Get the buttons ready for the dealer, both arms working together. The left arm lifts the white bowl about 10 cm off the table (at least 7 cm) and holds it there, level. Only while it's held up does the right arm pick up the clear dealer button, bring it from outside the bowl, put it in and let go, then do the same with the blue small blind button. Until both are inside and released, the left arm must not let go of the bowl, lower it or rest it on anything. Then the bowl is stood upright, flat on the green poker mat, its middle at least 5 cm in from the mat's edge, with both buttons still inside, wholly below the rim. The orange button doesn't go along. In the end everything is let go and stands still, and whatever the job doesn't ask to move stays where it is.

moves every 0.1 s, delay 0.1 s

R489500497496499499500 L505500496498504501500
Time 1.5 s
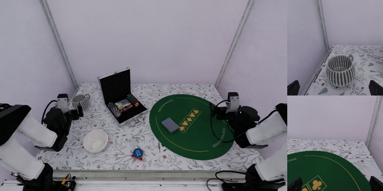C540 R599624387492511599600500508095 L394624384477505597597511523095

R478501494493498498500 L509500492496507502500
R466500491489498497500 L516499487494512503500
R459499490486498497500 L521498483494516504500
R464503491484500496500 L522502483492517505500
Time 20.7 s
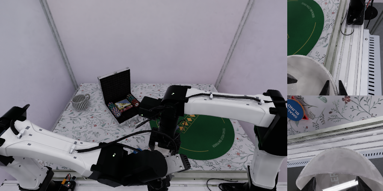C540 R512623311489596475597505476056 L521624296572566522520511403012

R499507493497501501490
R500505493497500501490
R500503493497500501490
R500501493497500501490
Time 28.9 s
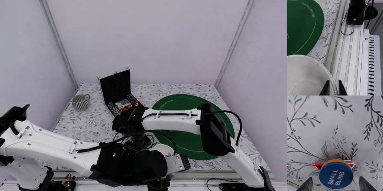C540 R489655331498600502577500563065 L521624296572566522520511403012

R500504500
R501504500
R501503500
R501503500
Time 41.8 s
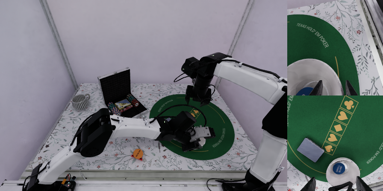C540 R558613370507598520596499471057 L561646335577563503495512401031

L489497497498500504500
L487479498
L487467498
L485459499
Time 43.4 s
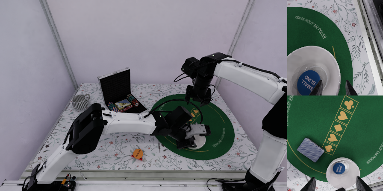C540 R558613370507598520596499471057 L555640334574568501493508401031

L496470499501500497500
L496469499502500497500
L497471499502500497500
L498477499501500497500
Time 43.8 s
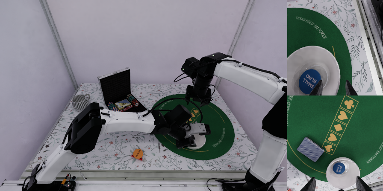C540 R558613370507598519596499471057 L554635334574567501493509401031

L499489500
L500502500
L500510500
L500510500
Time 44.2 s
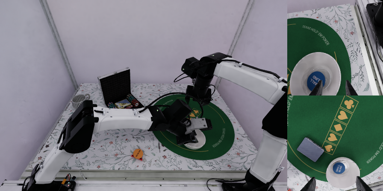C540 R558613370507598519596499471057 L554630334576565502493510401031

L501509500
L501509500
L501508500
L501508500
L501508500
L501508500
L501508500
L501506500
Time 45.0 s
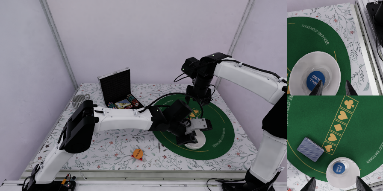C540 R558613370507598519596499471057 L554631334576565501493510401031

L501503500
hold
L501497500
L501497500
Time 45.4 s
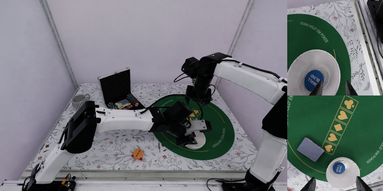C540 R558613370507598519596499471057 L554633334575566501493509401031

L501497500
L501497500
L501497500
L501497500
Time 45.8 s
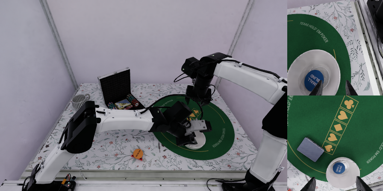C540 R558613370507598519596499471057 L554633334575566501493509401031

L501497500
L501497500
L501497500
L501498500
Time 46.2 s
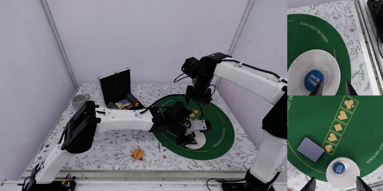C540 R558613370507598519596499471057 L554633334575566501493509401031

L501498500
L500498500
L500498501
L501498500
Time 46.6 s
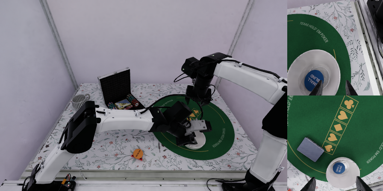C540 R558613370507598519596499471057 L554633334575566501493509401031

L501498500
L500498500
L500498500
L500498500
done
